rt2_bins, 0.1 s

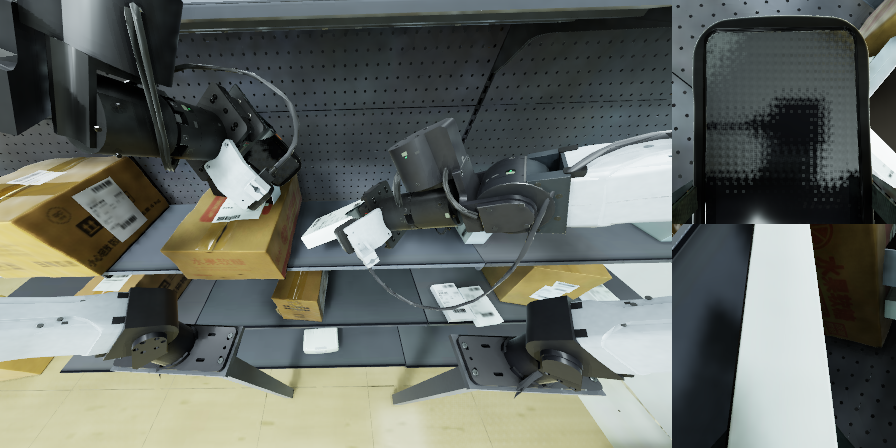R 206 -17 151, 48 63 -60, 37 48 80, 26. L 229 152 295, 86 -22 -47, -14 77 -62, 71. Camera -79 3 417, 71 4 -70, 4 -100 -2

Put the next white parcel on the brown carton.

0 128 128 128 128 128 128 226 128 128 128 128 128 128 126
